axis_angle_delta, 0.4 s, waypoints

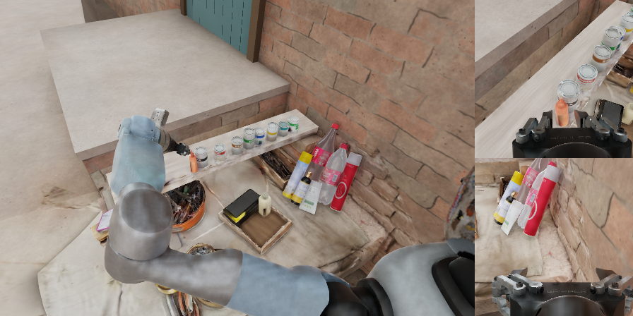R 303 -334 232, 79 21 -58, 26 -97 0, 104. L 611 516 417, 58 -28 -76, -44 -90 -1, 34. Camera -143 393 1099, 72 -7 -69, -8 -100 1

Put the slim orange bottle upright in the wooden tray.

left position: 3.7 -1.8 -5.2; rotation: 0.26 0.96 -0.12 0.3; gripper: 3.4
